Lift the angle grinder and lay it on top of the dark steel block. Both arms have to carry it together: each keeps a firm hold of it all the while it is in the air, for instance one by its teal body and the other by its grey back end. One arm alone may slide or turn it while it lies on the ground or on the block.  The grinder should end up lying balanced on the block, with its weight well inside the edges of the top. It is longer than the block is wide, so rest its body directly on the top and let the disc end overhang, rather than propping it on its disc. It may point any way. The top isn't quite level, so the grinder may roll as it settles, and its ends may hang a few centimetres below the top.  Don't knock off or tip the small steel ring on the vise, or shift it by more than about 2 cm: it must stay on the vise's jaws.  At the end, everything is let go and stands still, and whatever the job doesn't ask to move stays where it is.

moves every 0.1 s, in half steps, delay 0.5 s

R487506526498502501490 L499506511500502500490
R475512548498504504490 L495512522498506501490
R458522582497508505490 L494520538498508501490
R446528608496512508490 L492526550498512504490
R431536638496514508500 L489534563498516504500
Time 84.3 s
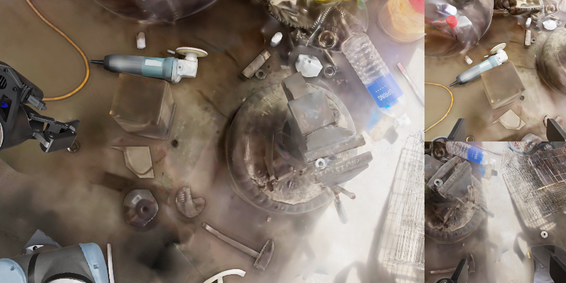C581 R562681201528588539581499442087 L432684295529588537581498442087

R419542658496518511500 L486540572497518505500
R410548675494520512500 L487544580497520505500
R403550686496520514500 L486548585497522505500
R398554692494522515500 L486552588497522505500
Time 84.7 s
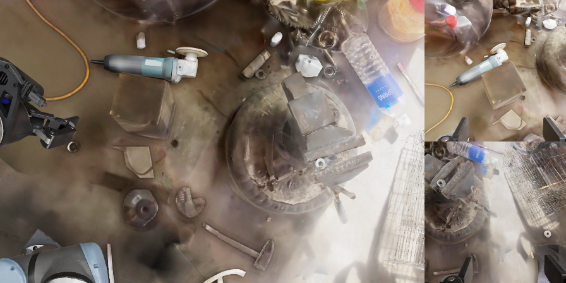C581 R560682206528589537580500440078 L431685297529588536580498440079

R396558696494522515500 L486554588497524505500
R396560696494522515500 L486558588497524505500
R395562695494524515500 L488560587497524505500
R395566695494524515500 L489562588495526507500
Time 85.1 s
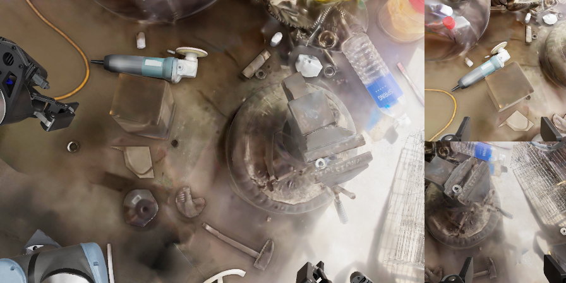C581 R551687224526590534576502435077 L430690305530590533576499435077

R394568693493524516500 L489564588496526508500
R394572693493526516500 L488566587496528508500
R392574692491526518500 L489568586496528508500
R392578692491528518500 L489572586496528508500
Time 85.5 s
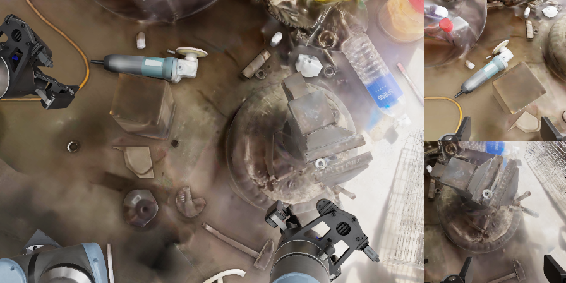C581 R539694247523593529569505428077 L428697316531591529569499428077

R393580689492528519500 L491576584495528507500
R393584686492528519500 L491580584495530507500
R392588685492528519500 L491582582493530508500
R392592682491530520500 L491588582495532509500
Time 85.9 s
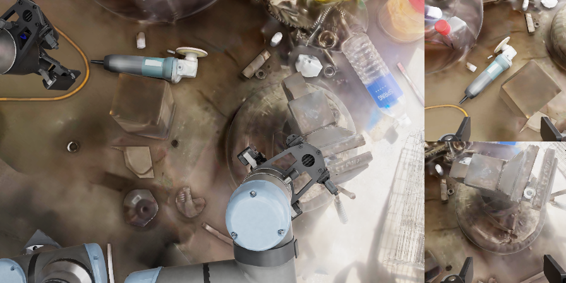C581 R527702270520595524561507421077 L427704326531592524561500421077

R391598680491532520500 L493592580495534509500
R390602676490534523500 L494598579495536509500
R390608673489534524500 L495602576495536509500
R391614667489536524500 L498610574493538511500
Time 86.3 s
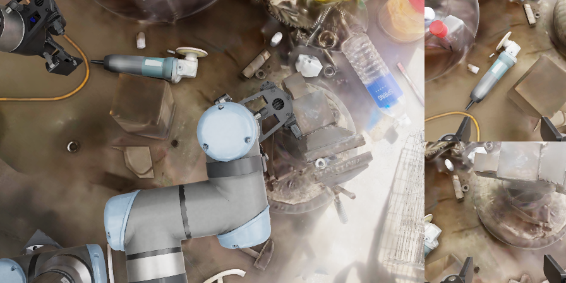C581 R514711293515597518551508414077 L425713336530594518551500414077

R391620665487538526500 L498616571493540511500
R392630656487540526500 L500624567493542511500
R393638650487542528500 L501632566493544511500
R393650638485544530500 L504644559492546512500
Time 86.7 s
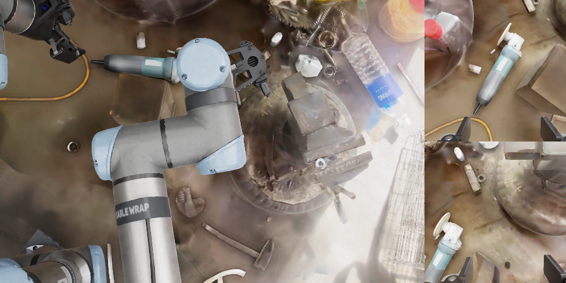C581 R502722314509599513539509408077 L424724346529595512539499408077

R393658629485546533500 L507654553492550512500
R398668610485548533500 L511666545490552513500
R403676593484550534500 L514674537490554513500
R416670568487542528500 L517668525492544512500
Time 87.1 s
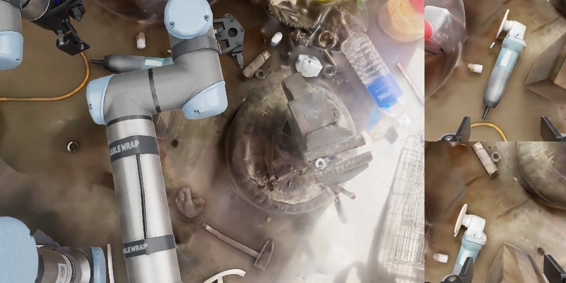C581 R489736334500600507523507403077 L424738354526596504524498403077

R428662548489532522500 L518660516495534509500
R446642528494520515500 L518642506497520505500
R456626515496512508500 L517626502498512504500
R469590507498506504500 L513592497498506501500
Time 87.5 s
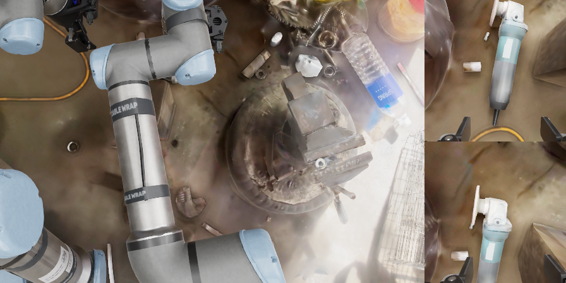C581 R476754350488599503504503400077 L425756361521598496504495400077

R480560501 L509560498
R487536500 L506534498
R493518501 L503518497
R496510501 L502508499
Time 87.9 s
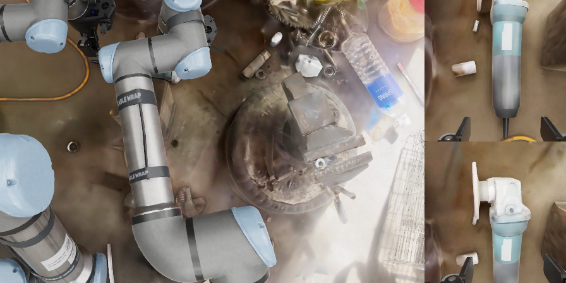C581 R467774357479598501489498401077 L427775363516598490489492401077

R497506500 L502504499
hold
hold
hold
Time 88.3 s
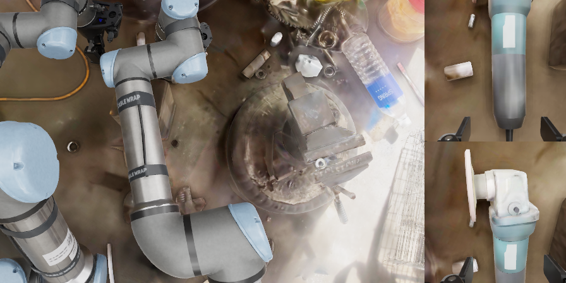C581 R465782357477597500487497401077 L428784363516598490487492401077

hold
hold
R493514495 L503516495
R488530492 L507534487
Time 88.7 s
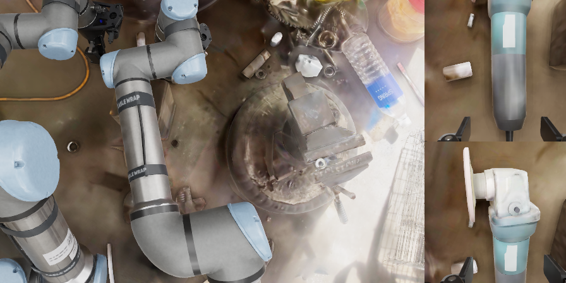C581 R464783357477597500487497401077 L428784363516598490487492401077

R483550488502498499500 L511558481
R477564488 L514576476500498500500
R476576489 L517588476
R474586490 L517596476
R477584493 L517592479
R478584495 L515586483
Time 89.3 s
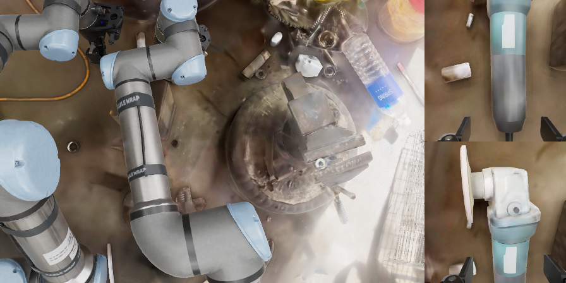C581 R463785357477597500487497401077 L428786362516598490487492401077

R482572497 L513572487
R486560498 L511562491
R492542499 L506542495
R494526499 L505528496
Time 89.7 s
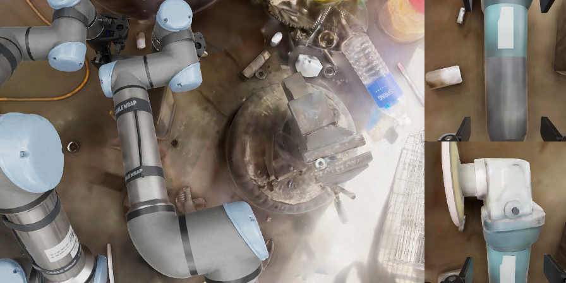C581 R460794355478597501488498401077 L430796360516598490487492401077

R497514500 L502516499
R500508500 L502508499
hold
hold
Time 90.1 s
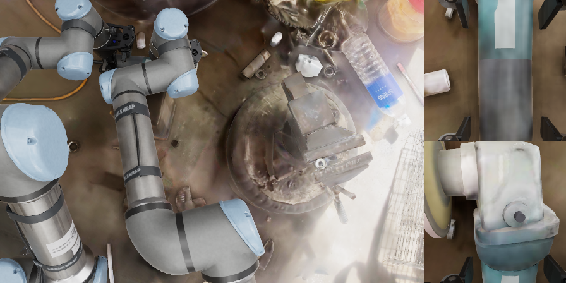C581 R458803355478597501488498401077 L432805358516598490488492401077

hold
hold
hold
R500496500498500501460 L500498500500500500460
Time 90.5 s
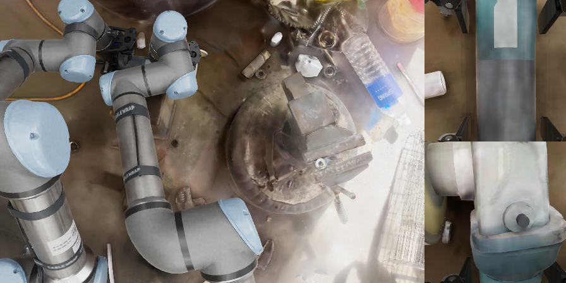C581 R457805355478597501488498401077 L432808358516598490488492401077

R500496500498500501460 L500498500500500500460
R500496500498500501460 L500498500500500500460
hold
R501498502500500500460 L500498500500500500460
R500500500500500500460 L499498498500500500460
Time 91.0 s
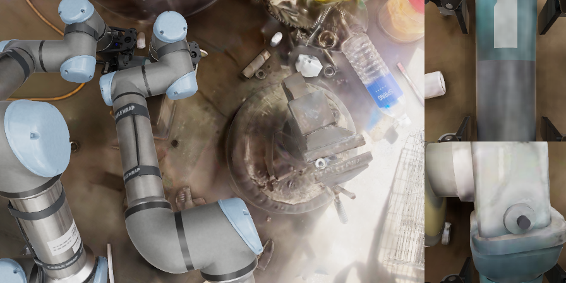C581 R457806355478598501488498401077 L432808358516598490488492401077

R500498500500500500460 L500498500500500500460
R500498500501500502460 L500498500500500500460
R503490503 L501488502
R504480505 L503480503
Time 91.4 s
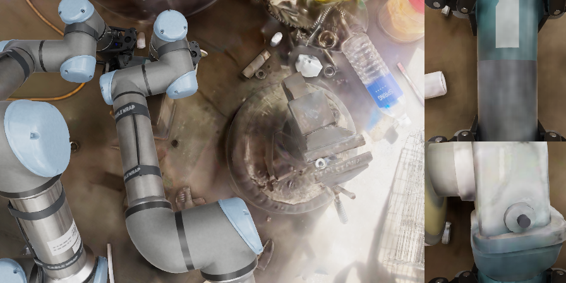C581 R457805355478597500488497401059 L432808358516598490488492401056

R507464505 L505462503
R509448508 L508448507
R510422510 L509426508
R510400512 L510406510
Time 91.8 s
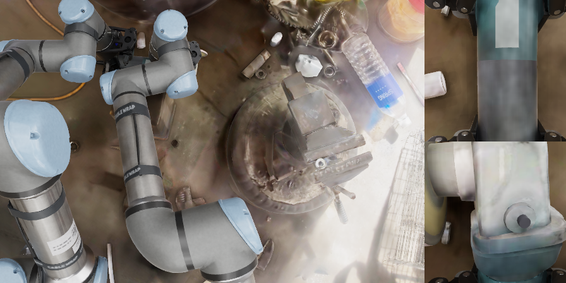C581 R457805355477597500488497401059 L432808358516598490488492401056

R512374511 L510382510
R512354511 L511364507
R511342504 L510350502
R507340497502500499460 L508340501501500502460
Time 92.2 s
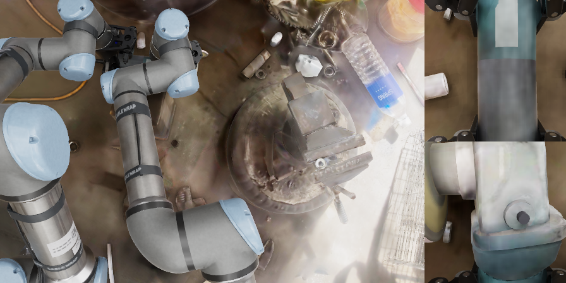C581 R458803355477597499488497401059 L433804358516598489488491401056

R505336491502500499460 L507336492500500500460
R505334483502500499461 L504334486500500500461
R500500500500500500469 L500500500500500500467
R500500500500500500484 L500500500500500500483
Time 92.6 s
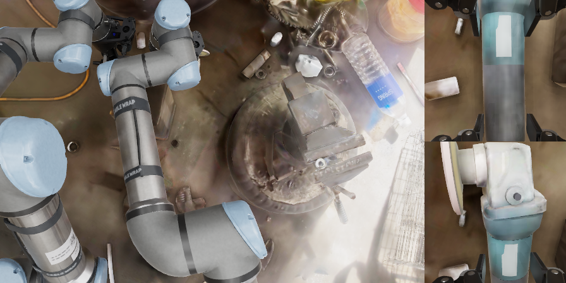C581 R459790356477597500488497401049 L434792359516598489488491401047

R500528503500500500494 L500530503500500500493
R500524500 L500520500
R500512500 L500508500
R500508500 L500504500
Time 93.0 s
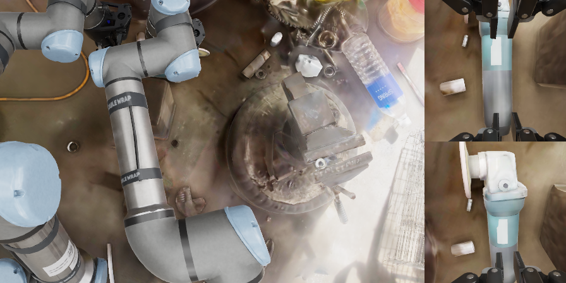C581 R460771355477597501488498401011 L435774358516598489488491401012

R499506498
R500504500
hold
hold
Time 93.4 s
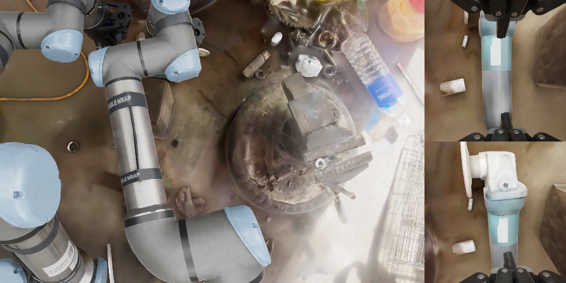C581 R460772356477597501488498401000 L435775358516598489488491401000

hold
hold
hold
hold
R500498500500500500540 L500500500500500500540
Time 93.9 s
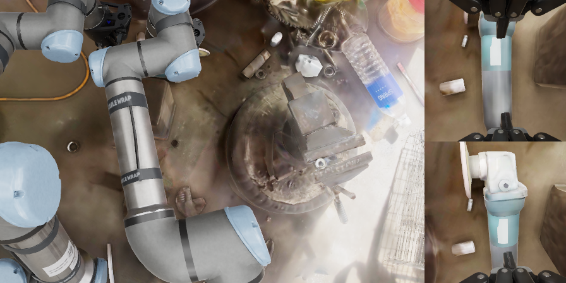C581 R460773356477597501488498401000 L435775358516598489488491401000

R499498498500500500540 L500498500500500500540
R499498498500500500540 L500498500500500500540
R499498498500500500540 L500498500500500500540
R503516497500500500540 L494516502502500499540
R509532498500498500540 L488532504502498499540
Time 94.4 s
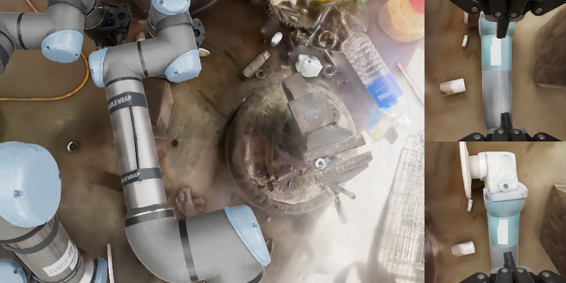C581 R460773356477597501488498401000 L435775358516598489488491401000

R513554497502498499537 L482556507503498497539
R517572496502496499537 L477576506503498497538
R516594495502496499526 L479594506503496497532
R512608496500496497512 L484608503505496496519
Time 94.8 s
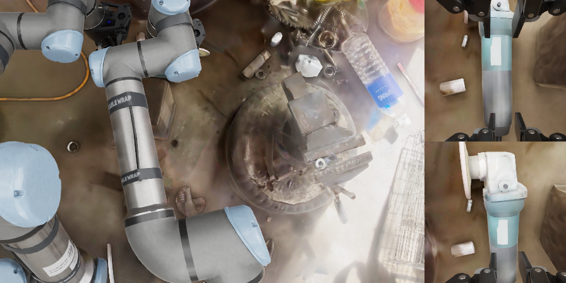C581 R460773356477597500488497401034 L435775358516598489488491401032

R502620496 L493616501503498497505
R495624497 L500620497
R489614499 L506610495
R486604498 L509600492
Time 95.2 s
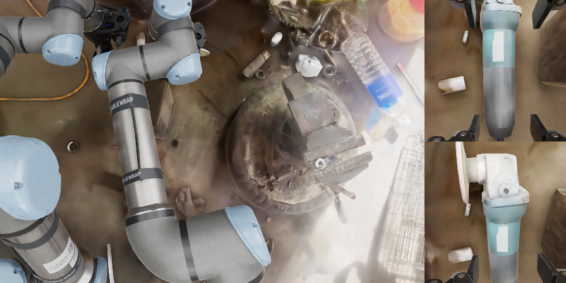C581 R461779355477597500489498401071 L433781359517598490489492401065

R486586498 L511584494
R487574500 L511570494
R490552500 L507550497
R493534501 L506532498
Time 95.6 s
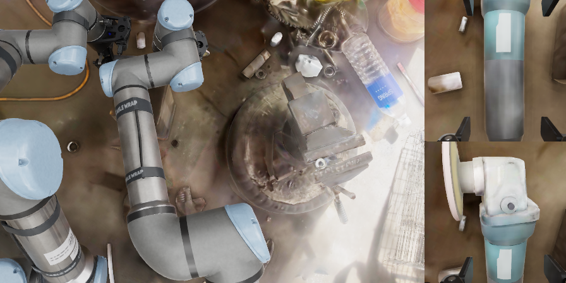C581 R462793355478598500490498401078 L432796359518598492490494401078

R497520500 L503518497
R497510500 L502510499
R498506501 L502504499
R500504500
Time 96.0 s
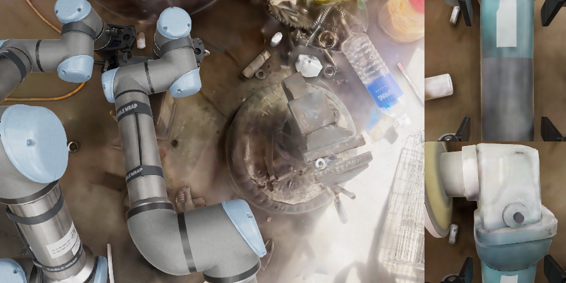C581 R460802355478598500490498400078 L433805358518598492490494401078

hold
hold
hold
hold
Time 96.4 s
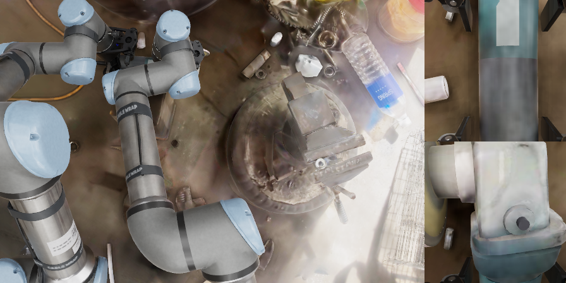C581 R460805355478598500490498400078 L434808358518598492490494401078

R500498500500500500460 L500498500500500500460
R500498500500500500460 L500498500500500500460
R500498500500500500460 L500498500500500500460
hold
R500498500500500500460 L500498500500500500460
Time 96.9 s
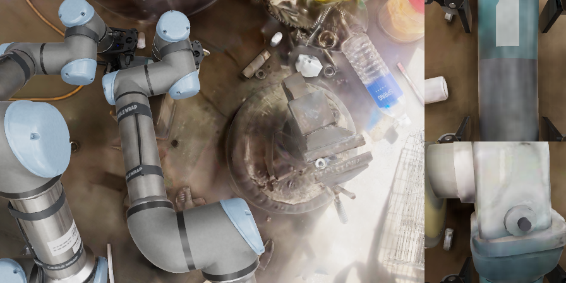C581 R460806355478598500490498400078 L434808358518598492490494401078

R500498500500500500460 L500498503500500500460
R500498500500500500460 L500498503500500500460
R500498500500500500460 L500496503500500500460
R500490500 L500490503
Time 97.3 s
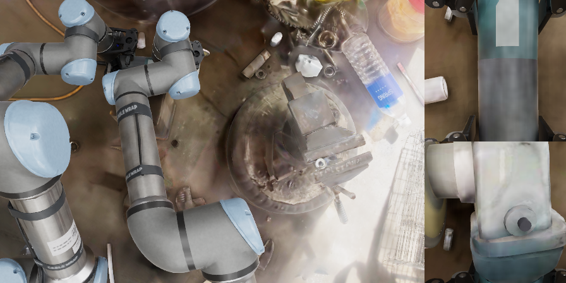C581 R460806355478598500490498400059 L434808358518598492490493401056

R501484502 L501484504
R503472503 L502472506
R504462505 L503462507
R505446506 L505450509
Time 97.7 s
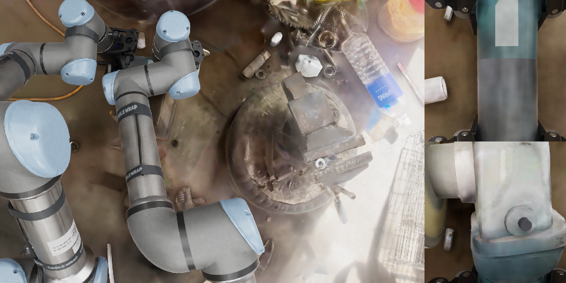C581 R460806355478598500490498400059 L434808358518598492490493401056

R505432509 L505438509
R505416509 L505422509
R505402509 L505410509
R505384506 L506392508
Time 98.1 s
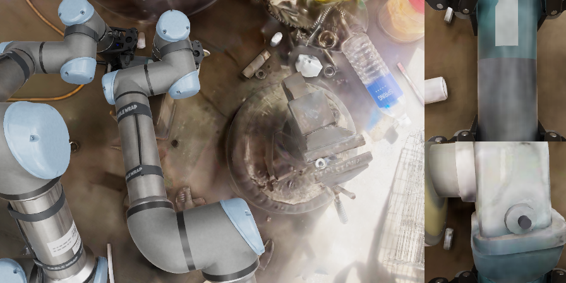C581 R460805355479598500490498401059 L434806357518598491489493401056

R505370506 L505378506
R504360502 L504368502
R504352499 L504360499
R502350493 L502358493
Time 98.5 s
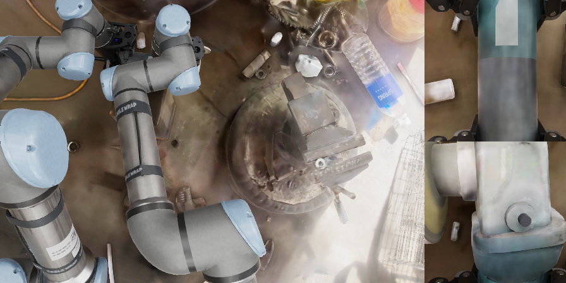C581 R460799355479598500490498401059 L435800358518598491489493401056

R501348489 L501358489
R501350482 L499358480
R498350476 L497360474
R494354464 L494362461
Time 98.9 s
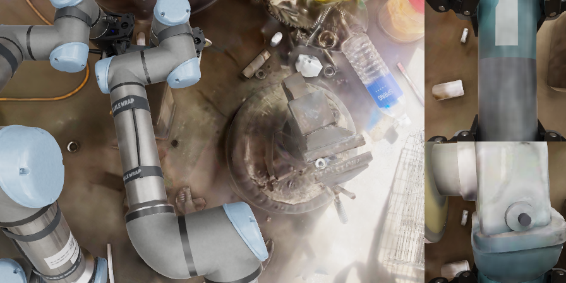C581 R461785356479598500490497401059 L435786359518598491489493401056

R494356454 L492366452
R488366438 L489376435
R487376423500500503490 L487386420498500501490
R486396406497500503490 L484406403496500501490
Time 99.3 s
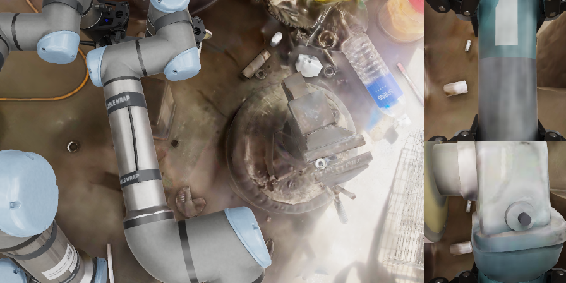C581 R461766354479598499490497401059 L436767357518598491489493401056

R484414390495500504490 L482422389493500503490
R483438383494502505490 L480446380490500503490
R482458379491502505490 L481466374488500504490
R484478384491502505490 L483486380488500504490
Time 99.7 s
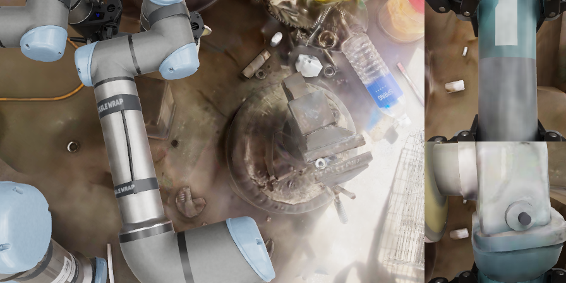C581 R461752349479598500490497401059 L435753352518598492490494401056

R486492393491502505490 L484502387488500504490
R489506409492500506490 L486516403489500506490
R491518422494500505490 L488528418491500505490
R493516447 L492526442493500503490
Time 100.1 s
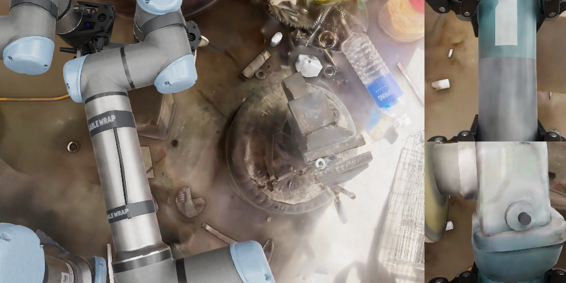C581 R459742336478597497490495401059 L433742340517598489490491401056

R496510467 L493520462
R497502484 L497514480
R498496494 L497508490
R500494500 L496506495
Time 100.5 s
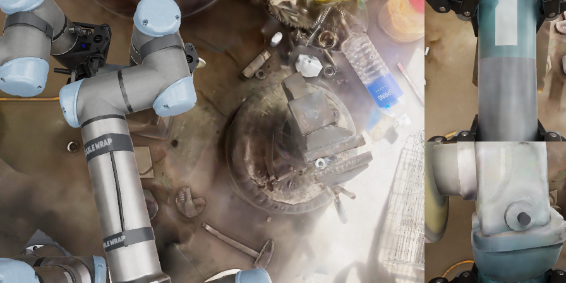C581 R457741323476597493490490401059 L432741326516598485490487401056

R498492501 L497504497
R500492503 L497504497
R500492503 L496504498
R500492503 L497504500
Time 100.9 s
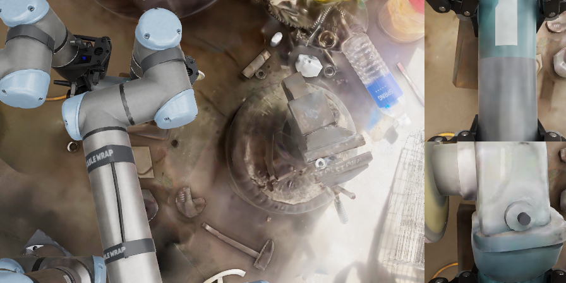C581 R457744317475596491490488401059 L431743321515597483490484402056

R500492503 L497504500
R500492503 L497504500
R500492503 L497504500
R500494503 L497504500
R500494503 L497504500
R500494503 L497504500
R500506503 L497514500
R500516503 L497526500
R500526503 L497536500
R500536503 L497544500
R500538503 L497544500
R500538503 L498544501
R500534503 L498538501
R500530503 L498534501
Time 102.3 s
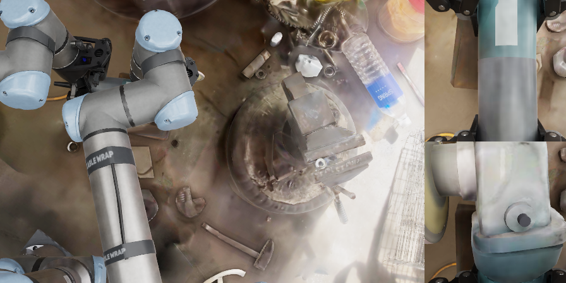C581 R457744317475596491490488401059 L431744320515597483490484402056

R500520503 L498524501
R500514503 L499518498
R500508503 L499512498
R501504502 L499508498
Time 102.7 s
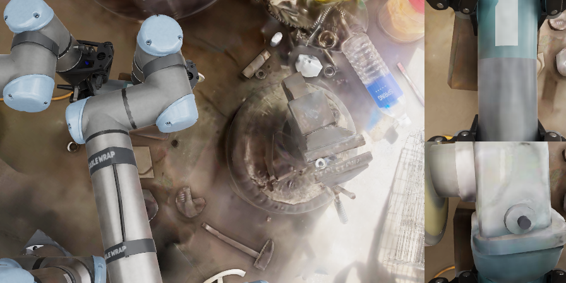C581 R457748317475596491490488401059 L431749320514597483490484402056

L500506500
L500504500
L500504500
hold
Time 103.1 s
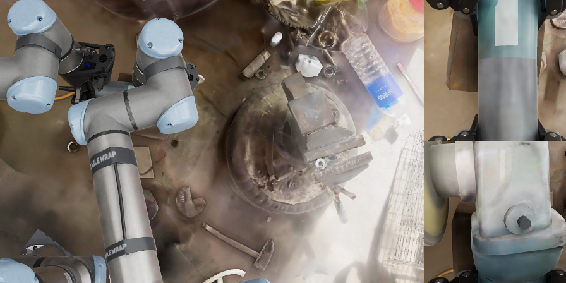C581 R457751317475596491490489401059 L431752320514597483490484402056

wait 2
R500498500500500500519 L499502498500500500522
R500498500500500500519 L500500500500500500522
R500498500500500500519 L500500500500500500522
R500498500500500500519 L500500500500500500522
R500498500500500500515 L500500500500500500522
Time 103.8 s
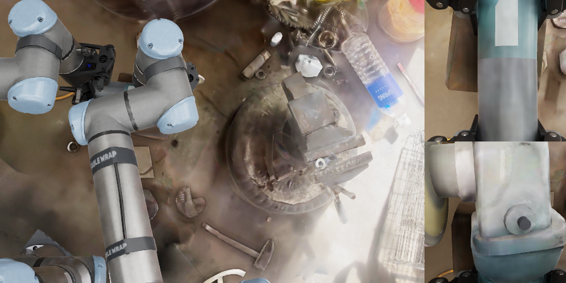C581 R456752317474596491490489401059 L431753320514597483490484402056

L500498500500500500506
hold
hold
hold
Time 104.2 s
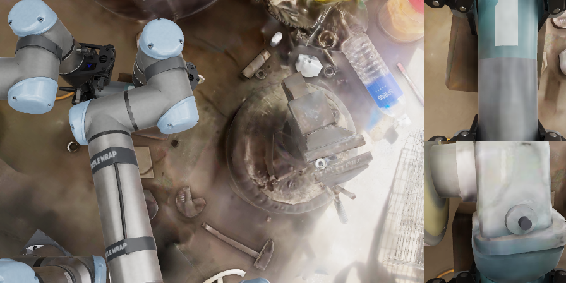C581 R457751318474596492490489401070 L431753320514597482490484402064

hold
R504482502 L497480505
R508466504 L495464507
R515438506 L492438512
R523418507 L487416516
R529400507 L484398518
R532388508 L482386519
R530390509 L482388519
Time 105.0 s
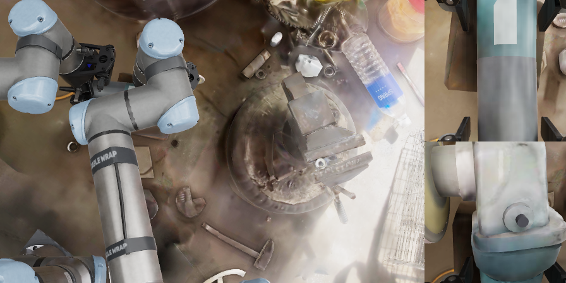C581 R457751317474596492490489401077 L431752320514597482490483402078

R530394509 L484392518
R523422507 L487420513
R517448505 L492448509
R510472502 L495470504
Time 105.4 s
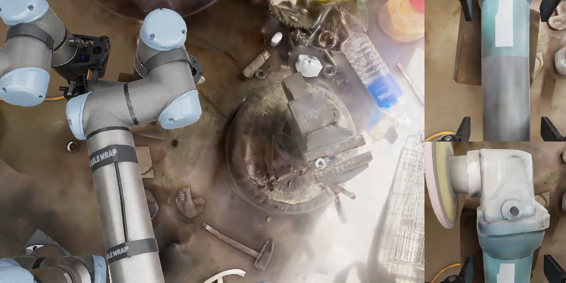C581 R459742318474596492490489401077 L430743322514597482490483402078

R506488501 L497486503
R503498500 L498494501
hold
R500506500
